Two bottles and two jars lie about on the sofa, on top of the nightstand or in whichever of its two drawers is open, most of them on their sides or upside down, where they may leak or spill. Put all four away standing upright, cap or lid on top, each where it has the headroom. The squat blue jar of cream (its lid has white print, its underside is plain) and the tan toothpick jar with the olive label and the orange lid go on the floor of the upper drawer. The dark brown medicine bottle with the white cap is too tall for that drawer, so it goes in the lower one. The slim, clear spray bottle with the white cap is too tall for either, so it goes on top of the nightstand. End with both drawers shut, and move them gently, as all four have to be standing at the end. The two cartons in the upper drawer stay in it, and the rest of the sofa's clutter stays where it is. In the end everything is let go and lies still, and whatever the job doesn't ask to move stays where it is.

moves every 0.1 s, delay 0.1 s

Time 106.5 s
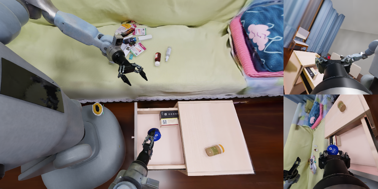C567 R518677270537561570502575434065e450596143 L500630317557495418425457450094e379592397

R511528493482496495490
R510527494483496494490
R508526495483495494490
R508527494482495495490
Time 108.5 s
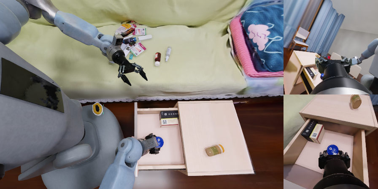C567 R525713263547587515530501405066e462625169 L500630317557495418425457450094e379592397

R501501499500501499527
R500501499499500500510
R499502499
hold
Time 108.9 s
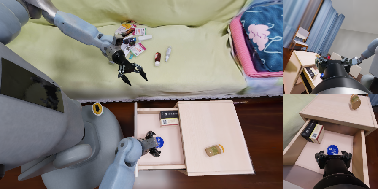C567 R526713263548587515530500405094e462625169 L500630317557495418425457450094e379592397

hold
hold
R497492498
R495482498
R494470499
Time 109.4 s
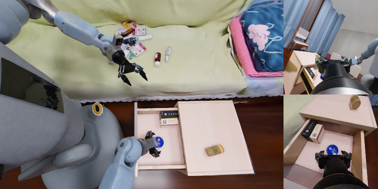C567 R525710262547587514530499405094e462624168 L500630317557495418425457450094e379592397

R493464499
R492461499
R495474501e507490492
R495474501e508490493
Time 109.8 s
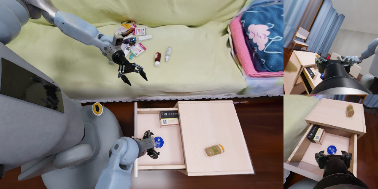C567 R522698262547587514530500404094e462621164 L500630317557495418425457450094e379592397

R494469498
R493464500
R496472501
R496477501
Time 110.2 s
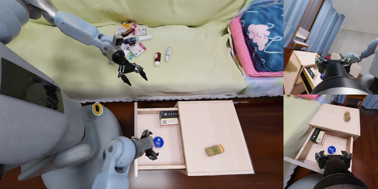C567 R519687261547587514530500404094e464618162 L500630317557495418425457450094e379592397

R496480499
R497480499e510490495
R498484500e512489496
R499486501
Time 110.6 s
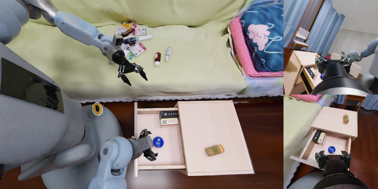C567 R518680260547587514530499404094e466616161 L500630317557495418425457450094e379592397

R498490501
R498492500
R499492499e508493497
R500492499e510491497
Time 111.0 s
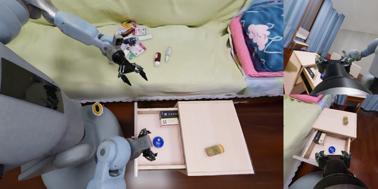C567 R517677260547587514530500405094e468614160 L500630317557495418425457450094e379592397

R500492500
R499493500
R499496500
R500498500
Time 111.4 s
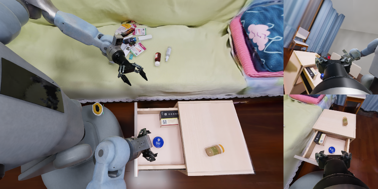C567 R517675260547587515530500405094e471612160 L500630317557495418425457450094e379592397

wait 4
R509501500e503498500
R530504500501500498500e513492500
R559507497500500495500e524484500
R584506490499501493500e531477500
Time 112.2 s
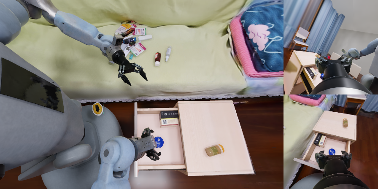C567 R527675261550585517531501405094e475609159 L500630317557495418425457450094e379592397

R601500482500502492500e533472500
R609489473501504492500e530469498
R602481468501505493500e525470498
R583477470501505493500e518475498
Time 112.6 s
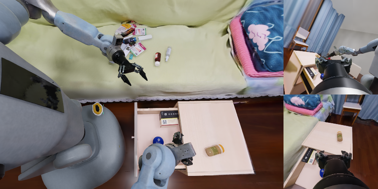C567 R567671254559579517528500404094e486599159 L500630317557495418425457450094e379592397

R553484477501504496500e510484498
R521495489e504493499
R504501496
R499503499
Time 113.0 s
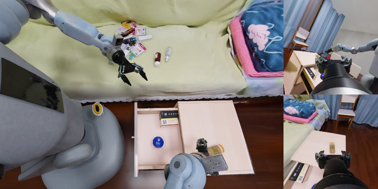C567 R580667249562577516524500403094e489594159 L500630317557495418425457450094e379592397

R500502499
R500502499
R499502499
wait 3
R505512501500499500477
R511523502500499500477
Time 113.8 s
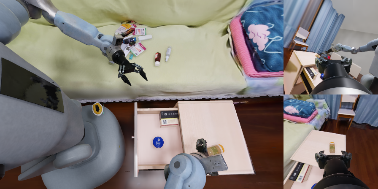C567 R581668249562576517525501403089e490595160 L500630317557495418425457450094e379592397

R514532502499500500483
R515534501499501500495
R512529501
R510521499
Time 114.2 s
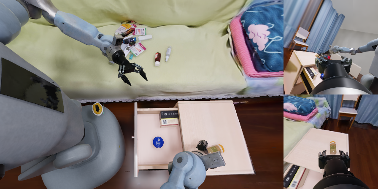C567 R586680251562576516525500403072e492599164 L500630317557495418425457450094e379592397

R506512499e505499505
R504507499e505496502
R503502500500500500460
R502501499500500500460
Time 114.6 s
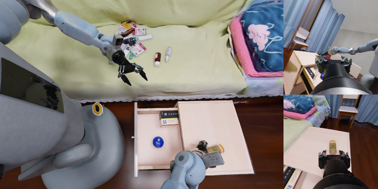C567 R588683251562577516525500403062e493600166 L500630317557495418425457450094e379592397

R500500500500500500460
R500500500500500500460
R500500500500500500460
R500500500500500500460
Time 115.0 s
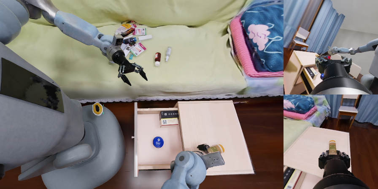C567 R588683251562577516525500403042e493599166 L500630317557495418425457450094e379592397

R500500500500500500460
R500493500
R500486500
R501467502503495495490
R503451503506490490490
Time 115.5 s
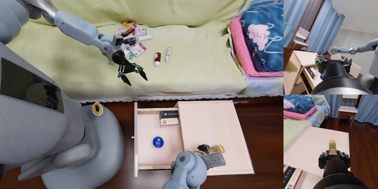C567 R588678251563575519528501404042e492596162 L500630317557495418425457450094e379592397

R502443501506487487490
R499443503506487487490
R498466503504492493490
R499488502502498498490
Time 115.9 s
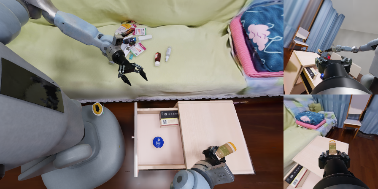C567 R589658250570563534542502409042e487586154 L500630317557495418425457450094e379592397

R499499503
hold
R500499501
hold
R500498501
R500498501
R500498501
R500498501
R501498501
R501499501
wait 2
R497494502499496497490
R494488503499493494490
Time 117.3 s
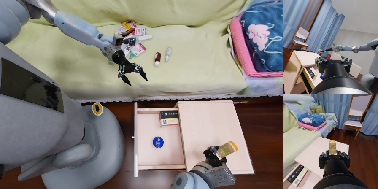C567 R588657252570562536544502410042e486584152 L500630317557495418425457450094e379592397

R481491506498490493490
R471497510498488492490
R464504512499488493490
R464507510499489495490
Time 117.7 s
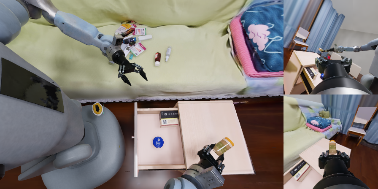C567 R580654255571554545557494418042e482580148 L500630317557495418425457450094e379592397

R464508510499490496490
R465507510499491495490
R465508510499492495490 L504498496498502503477
R465509509499492496490 L508495492497503505477
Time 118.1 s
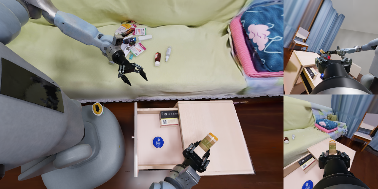C567 R567656258569549554566488426042e479577146 L500631316556496417425455451089e380593396

R465509509499492496490 L514504487496503508483
R465509509499492496490 L517517483495504511495
R465509509499491497490 L518524481495503511500
R465508508500491497490 L518525483495502509500
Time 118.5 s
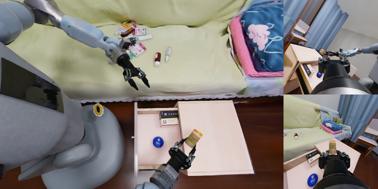C567 R553659262565545561574483435042e478576145 L506635310552498415430443458071e386600394

R466507508500491496490 L517526483496502510500
R465509508499491496490 L517526482496502510500
R466507509499491496490 L517524481496501510500e518525485
R466507509499490496490 L517525480496501511500e517525484
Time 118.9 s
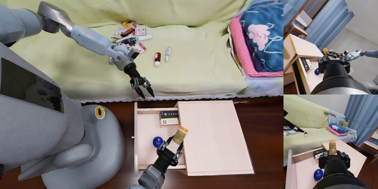C567 R540661266559541569580477445042e476575144 L512646303550501413438431463071e394609390

R467506511499488495490 L517523479497501512500
R467505513499486494490 L518521478497501513500
R476504512499488495490 L515512478496501512500
R484503511499490496490 L512508480497501511500
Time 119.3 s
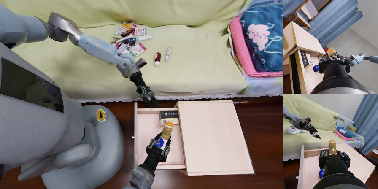C567 R528662271549538578587470460042e476576144 L519654294548506413451419468071e401616385

R492501509500494498490 L512504480499501506500
R496501507 L512501479
R497501505 L510500481
R498501504 L507501487
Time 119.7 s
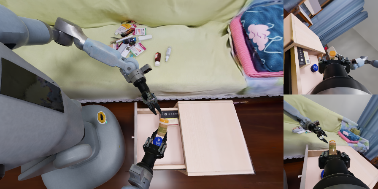C567 R526662274546537581588468464042e476577144 L523655287547507412455416469071e406620382

R498500503 L506501489
R497499503 L505501490
R498500503 L504500490
R498500503 L504500492
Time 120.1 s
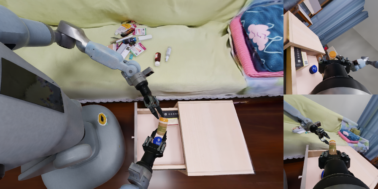C567 R525662275546537581588469464042e476578144 L525655283547507412455416469071e408621380

R498500503 L504500493
R498500502 L504500493
R498500503 L503501493e507498501
R498501502 L503501493e507498501
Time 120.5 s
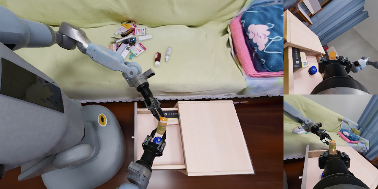C567 R525662276546537581588468464042e477578145 L526656281547507412455416469071e410622379

R498500502 L502500496500500500460
L501499498499499500460
L501499499499500500460
L500500498500500500460
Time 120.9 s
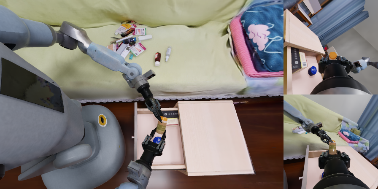C567 R524662276546537581588468465042e477578145 L526656280548507412456416469039e411621379

L500500499500500500462
L500500499500500500462
L500500499500500500462
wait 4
R500500500500500500530
R500500500500500500531
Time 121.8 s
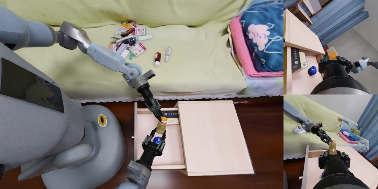C567 R524662276546537581588468465043e477578145 L527656280548507412456416469039e411622379

R500500500500500500527
R501501499500500500510
hold
R501501498
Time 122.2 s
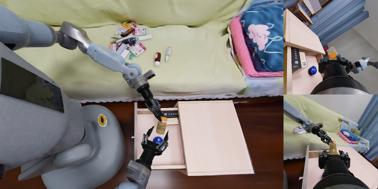C567 R524662277545537581588468465071e476578145 L527656280548508412456416469039e411621379

R501501498
R501502498
R498499491 L500499497504501499490
R494495485 L500499494508501498490
R489492477 L500502488514502497490
R485490474 L500507484518502497490
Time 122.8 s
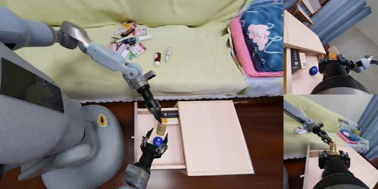C567 R522659272546536581588468465071e475574143 L527658278547517413454421460039e412621379

R484496471504504499500 L502511478518502496490
R483501471509508498500 L503514475518502496490
R481510469511511499500 L504518473517502497490
R483512470511512499500 L507518473516502497490
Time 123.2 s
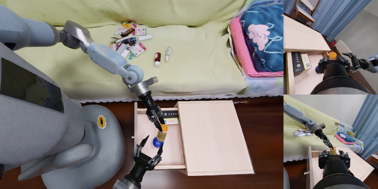C567 R516657261554524580583470453071e473570141 L528664269547537420450436441039e418621378

R481513470509511501500 L510521475515501497490e527501488
R480513469506511502500 L511522477515500497490e528501487
R480512469504510502500 L512524481515499497490
R479511471503508503500 L513524481514499498490
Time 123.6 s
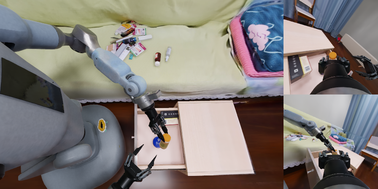C567 R508659250566515573575476438071e471575142 L533673260549551429448453429039e428622372

R480511471501507504500 L515526483515499498490
R479510471499506505500 L518526485515498497490e530500479
R478509472498506507500 L519527487515498496490e531498478
R478508472497505508500 L519528490516498496490
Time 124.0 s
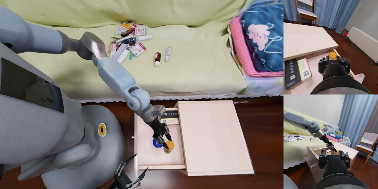C567 R500663239572520567570481431071e470575141 L539684253553563443448471420039e438624362

R477507474497504510500 L519526493517497495490
R477507473495503512500 L518524495518496495490
R477507474493502514500 L512518497515496495490e521497479
R478506476493501516500 L506512499512497495490e518494486
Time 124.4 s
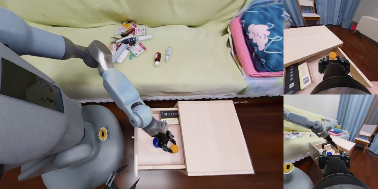C567 R491666229570536562570487429071e470566140 L546693250560570461451493413039e446625352

R481503481495501513500 L503515503507499497490
R485502484496500509500 L502519501
R488503488497500506500 L502518504
R492502489498500504500 L500514503
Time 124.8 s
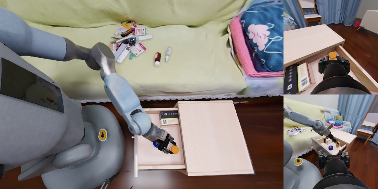C567 R485667223564549560571493430071e472557140 L547699251562570466452500412039e450624349

R494501493499500503500 L500507501
R497502493 L500505502e506495501
R498501496 L501503501500500500533e507494501
R499501497 L502500502501500500533
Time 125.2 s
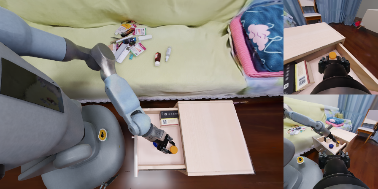C567 R483667222562551560571495430071e472555140 L546701250562570465452499412041e450624349

R500501497 L502499502501499500529
R500501497 L501500502501499500511
R500501497
R500501497
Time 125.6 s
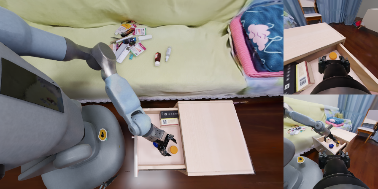C567 R483667222562551560571495430071e472554140 L547701251563570466452500412070e451623349

R500501497
R500501497
R501501498 L497492502
R501501498 L494483504
L492472506
L491465508
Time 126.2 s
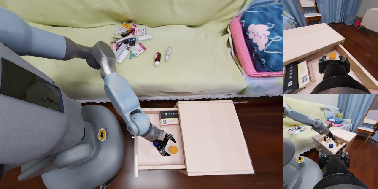C567 R483667221562551560571495430071e472554141 L544696252562571467453500412070e450622351

L491461506
L494474503e506486515
L494475504e508483516
L492471508
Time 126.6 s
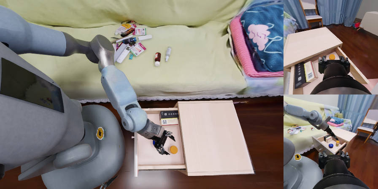C567 R483667221562551559571495430071e472554141 L541684254562571467453500412070e450619357

L490466507
L493473504
L495478504e510480513
L495481505e513476514
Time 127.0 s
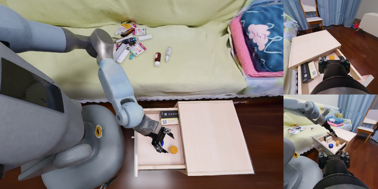C567 R483667221562551559571495430071e472554141 L537674255562571466453499412070e451615362

L497481506
L496486504
L497489504e508483508
L499490504e511480508
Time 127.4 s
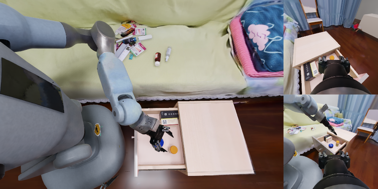C567 R483667221562551559571495430071e472554141 L535668256562571466453499412070e454609365

L501492505
L499495504
L498495503
L499494503e508484506
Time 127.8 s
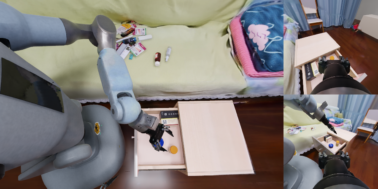C567 R483667221562551559571495430071e472554141 L534665257562571466452500412070e457604367

L500493503e509481506
L501495504
L500499502
L500501502
